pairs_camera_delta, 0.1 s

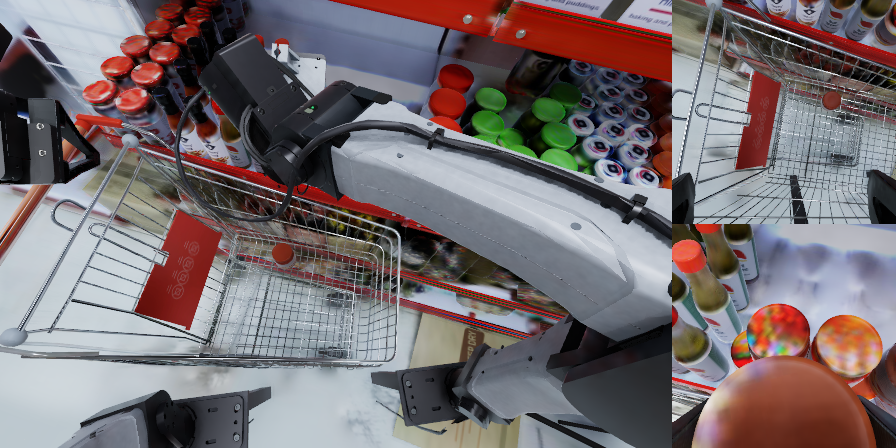R -50 -143 453, -2 -42 91, 100 4 4, 64. L -294 -67 288, -9 -5 99, 100 -3 9, 87. Camera 562, 5 -45 -89

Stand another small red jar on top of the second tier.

R: position x=+30 y=-51 z=-15 rotation rx=+2.0 ry=+5.0 rz=+8.7 grip=-23 | L: position x=+0 y=+0 z=+0 grip=-1
